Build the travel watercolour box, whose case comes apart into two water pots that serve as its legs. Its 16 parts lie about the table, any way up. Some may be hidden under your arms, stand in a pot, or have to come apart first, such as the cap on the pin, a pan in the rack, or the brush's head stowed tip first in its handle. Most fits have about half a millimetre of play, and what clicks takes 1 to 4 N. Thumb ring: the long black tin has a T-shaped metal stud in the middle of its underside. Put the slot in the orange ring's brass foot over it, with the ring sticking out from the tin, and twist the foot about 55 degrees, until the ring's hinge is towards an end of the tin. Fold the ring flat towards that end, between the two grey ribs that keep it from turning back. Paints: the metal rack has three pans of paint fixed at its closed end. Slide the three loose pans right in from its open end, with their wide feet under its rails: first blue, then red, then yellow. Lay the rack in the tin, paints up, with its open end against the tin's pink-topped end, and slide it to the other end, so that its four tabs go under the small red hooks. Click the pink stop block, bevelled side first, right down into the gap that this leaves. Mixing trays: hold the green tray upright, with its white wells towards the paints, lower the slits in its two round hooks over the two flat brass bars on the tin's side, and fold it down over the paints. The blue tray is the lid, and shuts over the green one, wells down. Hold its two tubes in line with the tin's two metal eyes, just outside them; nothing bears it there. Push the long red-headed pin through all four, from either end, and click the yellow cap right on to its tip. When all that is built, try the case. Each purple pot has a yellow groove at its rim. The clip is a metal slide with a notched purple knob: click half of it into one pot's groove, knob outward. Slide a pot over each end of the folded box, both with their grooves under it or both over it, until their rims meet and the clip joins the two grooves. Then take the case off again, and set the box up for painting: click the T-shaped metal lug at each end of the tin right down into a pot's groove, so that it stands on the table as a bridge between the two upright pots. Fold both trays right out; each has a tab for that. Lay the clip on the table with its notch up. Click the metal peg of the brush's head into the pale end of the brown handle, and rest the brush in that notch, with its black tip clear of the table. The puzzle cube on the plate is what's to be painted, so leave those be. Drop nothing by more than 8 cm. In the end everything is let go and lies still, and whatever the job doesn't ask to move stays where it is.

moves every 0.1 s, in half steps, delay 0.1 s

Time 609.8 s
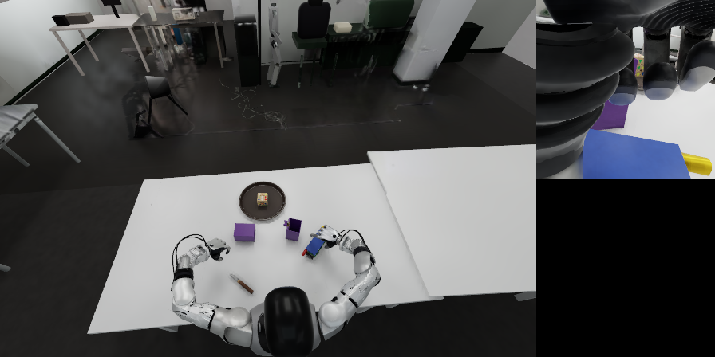C550 R557746358485597517579522443070e579691308 L448742340513597482555507583023e432694287

R447488461514470497500
R441484458519466497500
R450484467515472499500
R443486466517470498500
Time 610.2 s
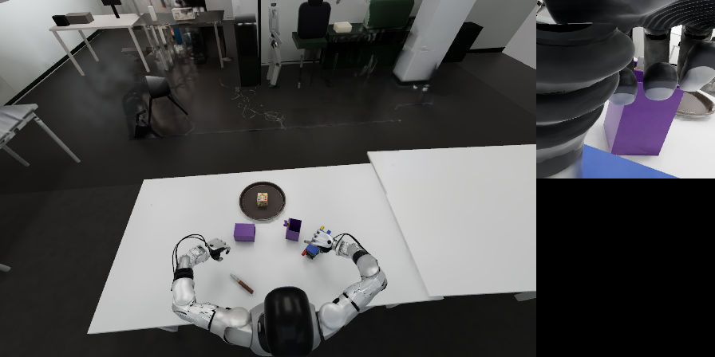C550 R549743351483596522587525458070e582687304 L448742340513597482555507583023e432694287

R435486463521464498500
R447486470520470499500e508502489
R445488469520468499460e507506492
R437488462524464499460
